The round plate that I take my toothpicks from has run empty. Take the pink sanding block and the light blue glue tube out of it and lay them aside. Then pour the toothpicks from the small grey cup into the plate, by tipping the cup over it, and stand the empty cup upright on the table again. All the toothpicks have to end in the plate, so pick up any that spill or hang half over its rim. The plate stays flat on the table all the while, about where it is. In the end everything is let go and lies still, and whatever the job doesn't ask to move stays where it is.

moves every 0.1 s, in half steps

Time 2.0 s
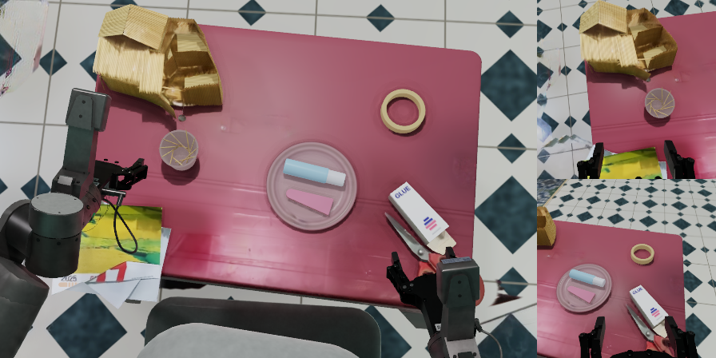C576 R557771290491557582600502510070e573701165 L445774326512582556598500479071e400724219

R489512513495490494470
R480522524489480491470
R471524539487472489481
R468528547487468485500
R468528551487468485500
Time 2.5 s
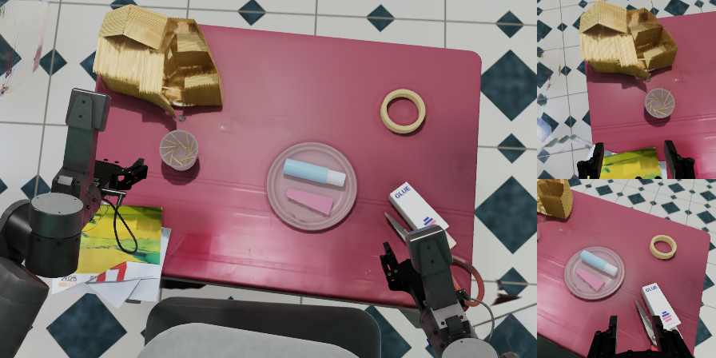C576 R550779296481568571595495531041e581709175 L445774326512582556598500479071e400724219

R468528551487468485500
R468528551489468485500
R468528551489468485500
R468528551487466485500
R469528553487466485500
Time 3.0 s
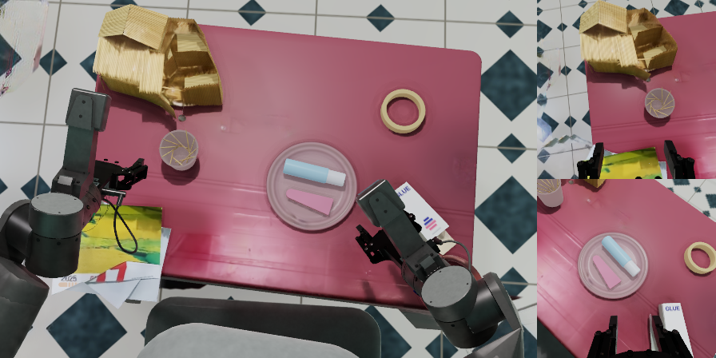C576 R541788306472580552581491558040e590720199 L445774326512582556598500479071e400724219

R471528555486468483500
R471528553486468483500
R471526555487468485500
R473528553487468485500
R473528555487468485500
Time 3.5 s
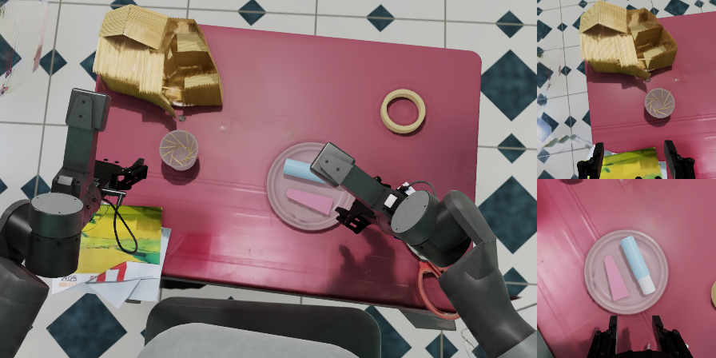C576 R533798317471591530559492581040e593723228 L445774326512582556598500479071e400724219

R469530553487468485500
R469526555486468483500
R469524553486468483500
R471518553489472487500
R474514546489474487500
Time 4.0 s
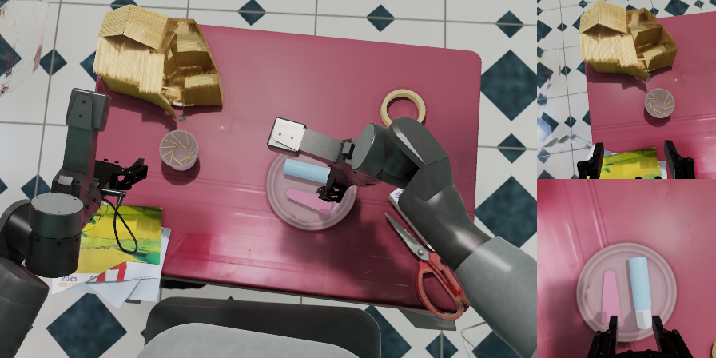C576 R525805327477597510533499594040e585720255 L445774326512582556598500479071e400724219

R483510534491482491500
R488504525495488494500
R497502512498494496500
R497500506
hold
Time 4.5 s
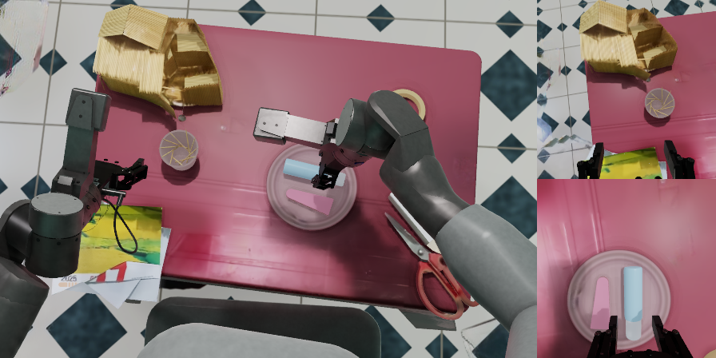C576 R523806331480598505526501597040e579718263 L445774326512582556598500479071e400724219

hold
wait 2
R496516500
R490534503
R488546501
R488548497500498500500
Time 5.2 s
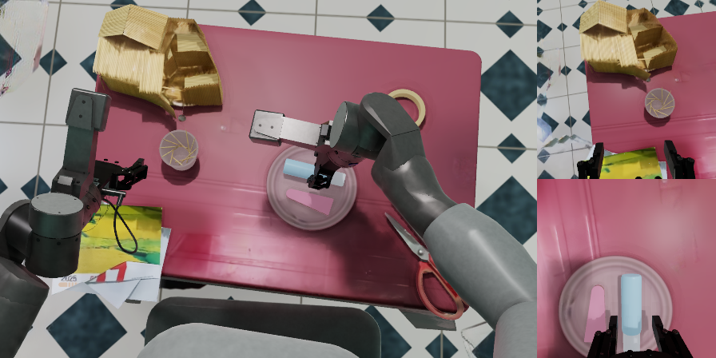C576 R521813332480598505525500597040e575719264 L445774326512582556598500479071e400724219

R492536497
R493526495
R496518496
R498514496
R498510496498500500472
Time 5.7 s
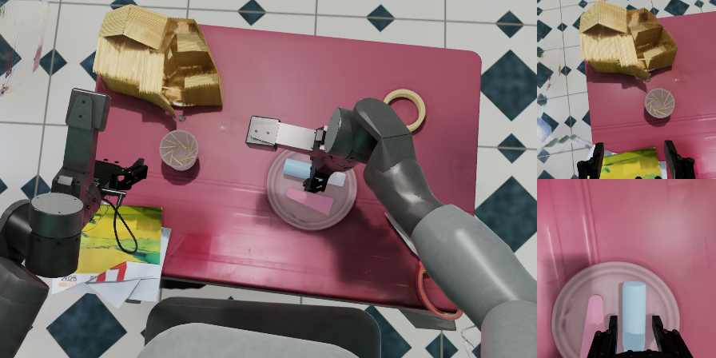C576 R520818332480598505525500597035e571720265 L445774326512582556598500479071e400724219

R500506496498500500472
R500502498500500500483
R500500500500500500490
R500500500500500500490
R500500500500500500490
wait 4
R496464496
R491430493
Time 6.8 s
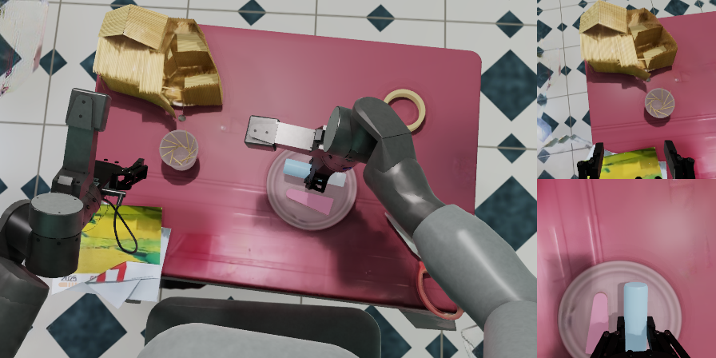C576 R520814331481598504525501597023e572720264 L445774326512582556598500479071e400724219

R457440468
R427464442
R406488416
R404498416
R404504416498500502490
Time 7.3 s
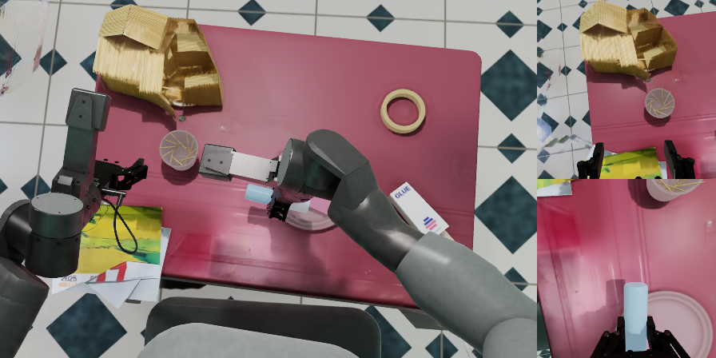C576 R502807316481598505526500597023e571724258 L445774326512582556598500479071e400724219

R404506418
R428528436
R452548456
R484554475
R493544489
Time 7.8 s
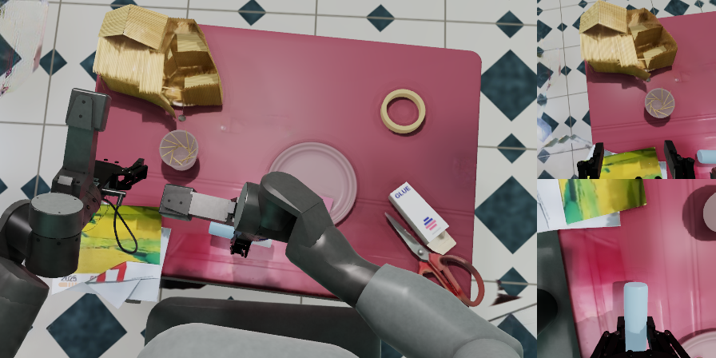C576 R489816305480598505525500597023e562729253 L445774326512582556598500479071e400724219

R500528498
R500516496
R498506498500502500516
R498502498500502500516
R498500498500500500511
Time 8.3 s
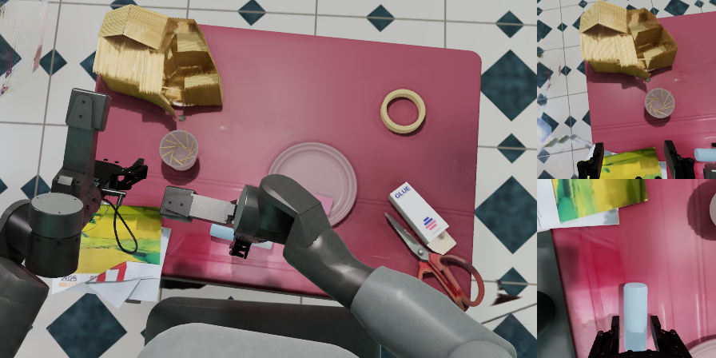C576 R489818305481598505526500597037e560729252 L445774326512582556598500479071e400724219

hold
hold
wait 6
R508468499
R516434497
R550434522502502502505
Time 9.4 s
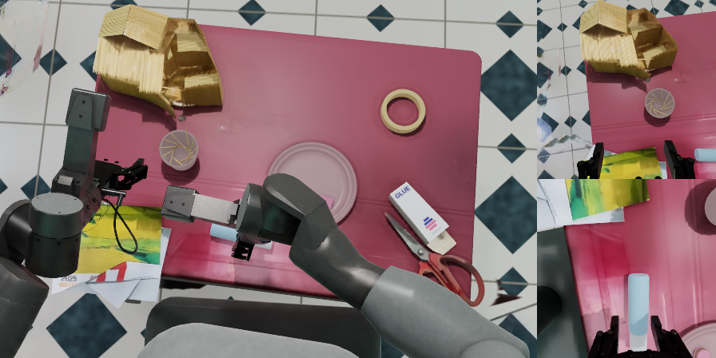C576 R491811304480598504526501597038e565728252 L445774326512582556598500479071e400724219

R582452541502504502505
R607478553502508498500
R607490557502508500500
R599496552502506500500
R591498548502506498500
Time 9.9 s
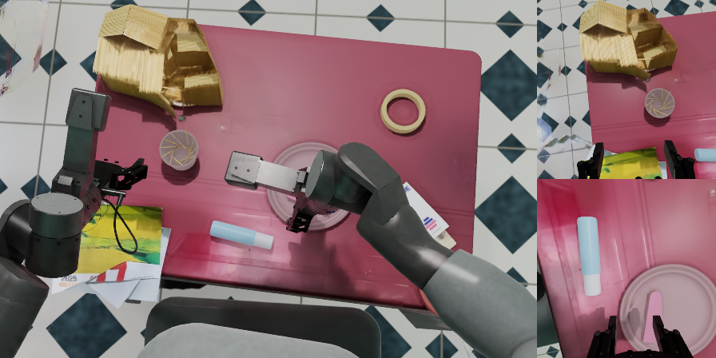C576 R515807315480598505530501595042e580724253 L445774326512582556598500479071e400724219

R565498534
R546498526502504500500
R521498514e503502494
R511498507
hold
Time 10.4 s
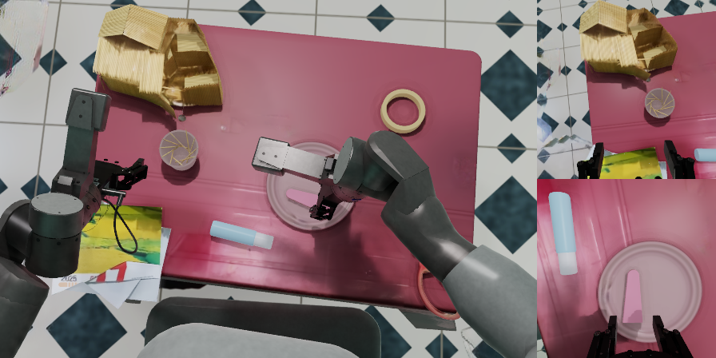C576 R523807319481598506532500595042e583722252 L445774326512582556598500479071e400724219

hold
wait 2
R496518502
R492536505
R492546501498502498500
R492544501
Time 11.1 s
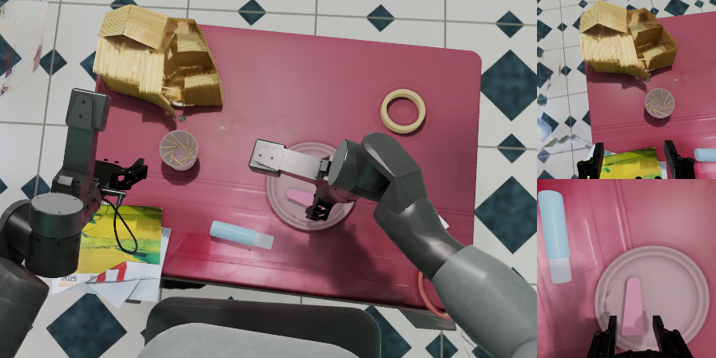C576 R521813320481598506532500595042e579724253 L445774326512582556598500479071e400724219

R494534501
R498526500
R500518500
R500512500
R500508500500502500468
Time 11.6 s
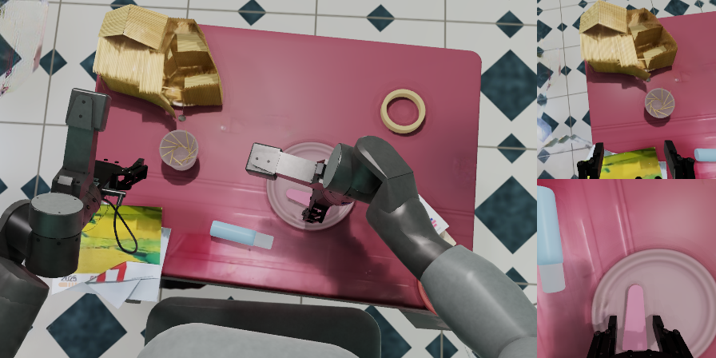C576 R520818320481598506533500594036e576725253 L445774326512582556598500479071e400724219

R500504500500502500468
R502502500500500500480
R502500500500500500488
R502500500500500500488
R502500500500502500488
hold
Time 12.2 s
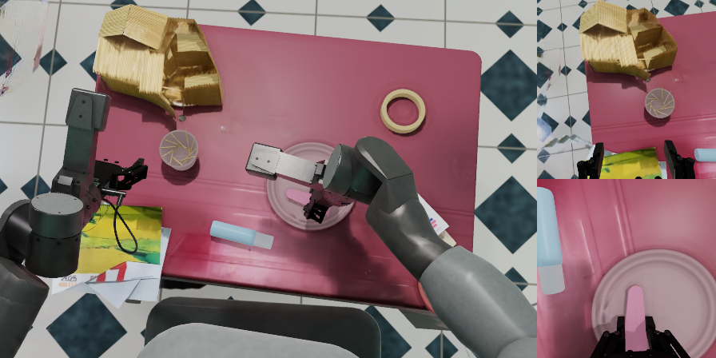C576 R520818320481598506533500594023e576725253 L445774326512582556598500479071e400724219

hold
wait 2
R502470498
R504440496
R521442470
R541456444
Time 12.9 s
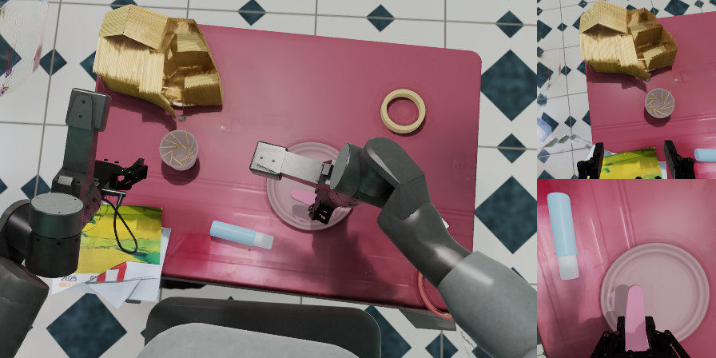C576 R523809316481598507534500594023e583723249 L445774326512582556598500479071e400724219

R557484417
R558498411
R557510413
R551514417
R535534443498498500490
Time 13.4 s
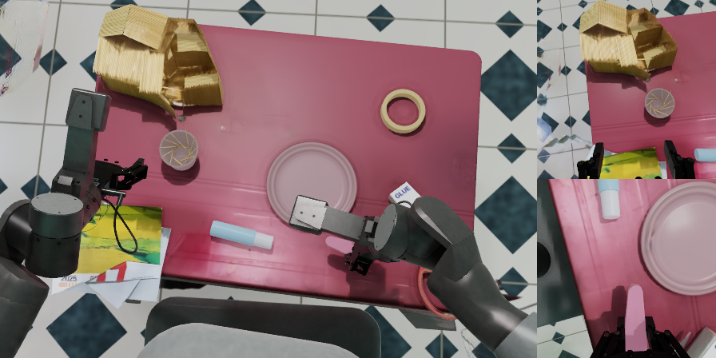C576 R536809296481598507533500594023e597720233 L445774326512582556598500479071e400724219

R521552466
R509548485
R501536492
R498522498
R500516496
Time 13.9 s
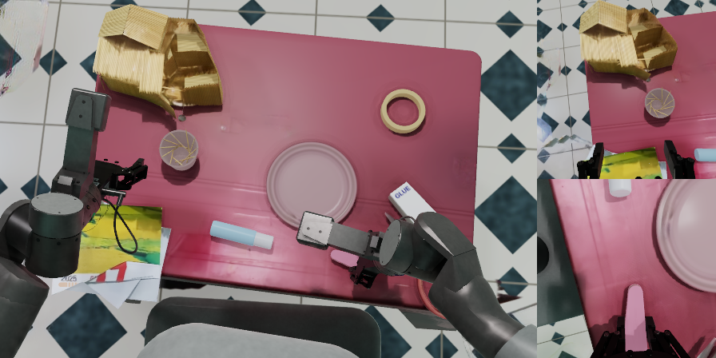C576 R538818293481598506533500594023e596721230 L445774326512582556598500479071e400724219

R498508498500500500516
R498504498500500500516
R498502500500500500511
R500502500
hold
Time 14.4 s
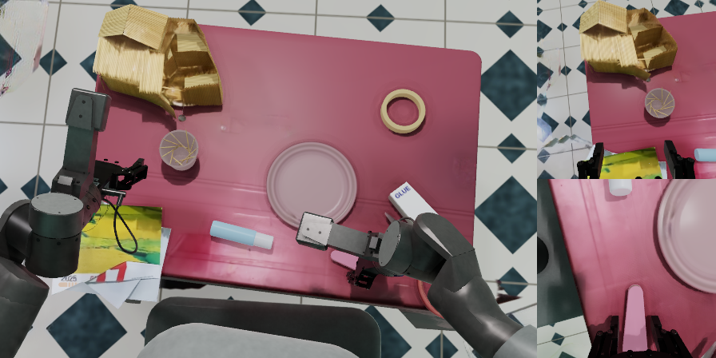C576 R538819293481598506533501594037e597721229 L445774326512582556598500479071e400723219

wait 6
R506464497502504502500 L508516501508504497500
R514430495504508504500 L514532503518508494500
R520420496511518509500 L519560492521512492500
R522428494515526513500 L525574490527516490500
R523446488517530513500 L527582486529518491500
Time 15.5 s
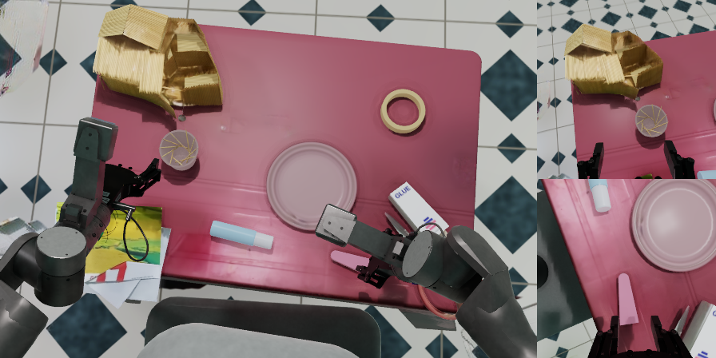C576 R542803294476595519547494588037e603716219 L451783329524565572595498469071e394718216

R519460486517530513500 L527584486529516491500
R517466484515530515500 L525580488527516490500
R519466486516532517500 L525576492525514490500
R519466486515532515500 L518562498521510492500
R517466484513532515500 L518552496518508494500
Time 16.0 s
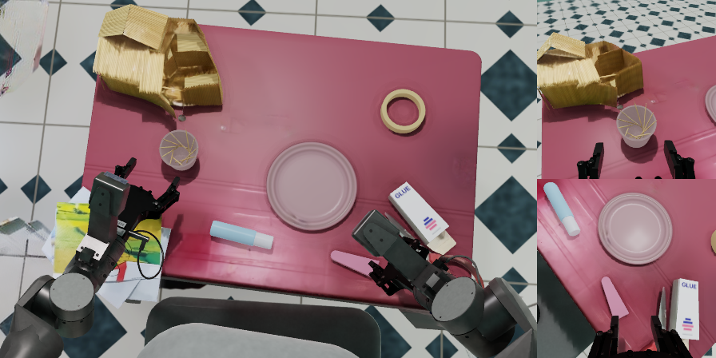C576 R546793293472586542571489569037e601711198 L457799328539542582590500457071e399722217

R515466487516532517500 L510536499514506497500
R517466488515532515500 L508526499508504497500
R517466486513532515500 L504512502
R517464490515532515500 L504504502
R519466488517532515500
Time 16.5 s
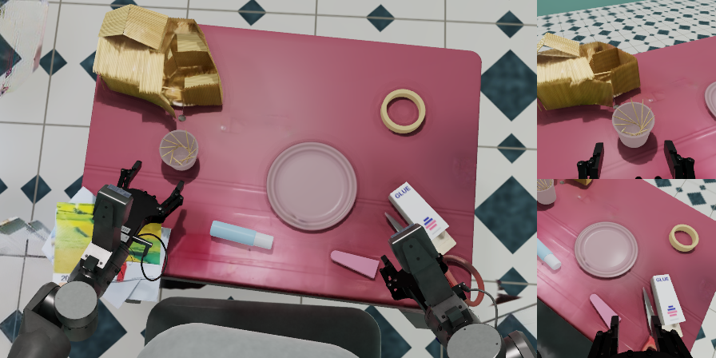C576 R551783292476574563589491544037e592706180 L458803328541537583589500455071e403725219

R517466488516532517500
R517466488516532517500
R519464492517532515500
R517470490513530513500
R515472493511526513500
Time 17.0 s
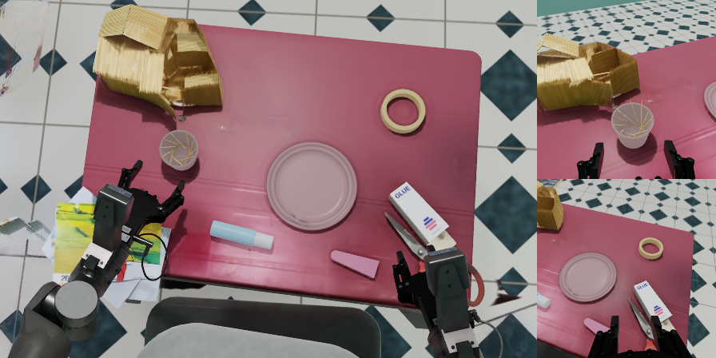C576 R555774291487560579598499517037e580701168 L458803328541537583589500455071e403725219

R510478495509518509500
R508486495507512505500
R504492498502506504500
hold
hold
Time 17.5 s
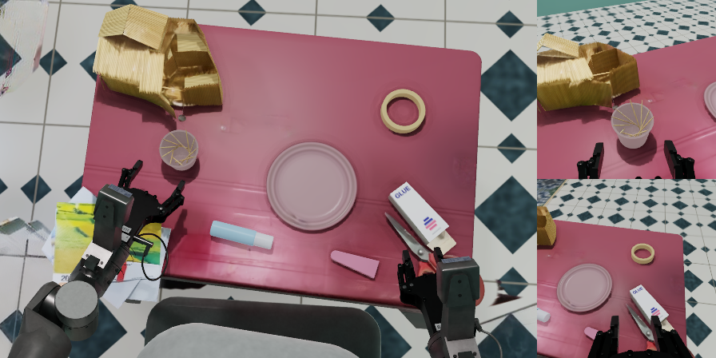C576 R556771290491557582599502510037e576699165 L458803328542537583589500455071e404726220

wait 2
L507524515
L517548533
L522546548
L525534556
L520520548
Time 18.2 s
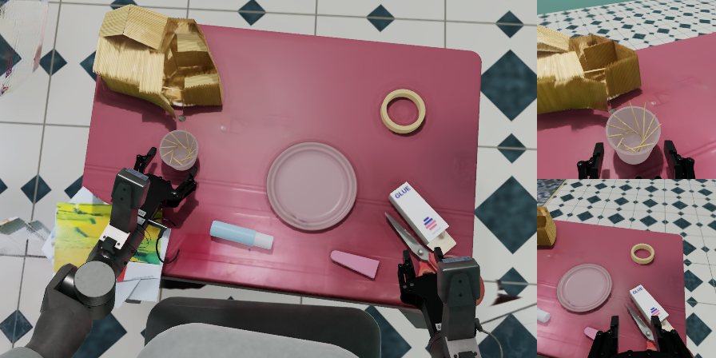C576 R557771290491557582599502510037e576699165 L463812337542537583589500455071e412731228

L515514535
L508510521
L505506514
L503502506500500500476
L500500502500500500476
